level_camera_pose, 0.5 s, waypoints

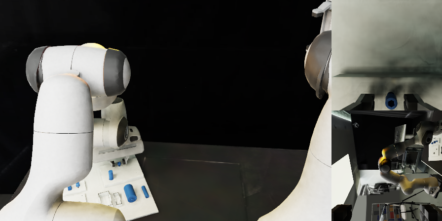R 370 265 775, -92 10 -37, 10 99 4, 78. L -183 842 932, -1 100 0, 94 1 34, 33. Camera 880, 0 54 84, 100 0 0
R593566444408510463510599504078 L454710483499600500594501534033

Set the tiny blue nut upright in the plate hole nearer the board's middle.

L455711484500600500594500534033
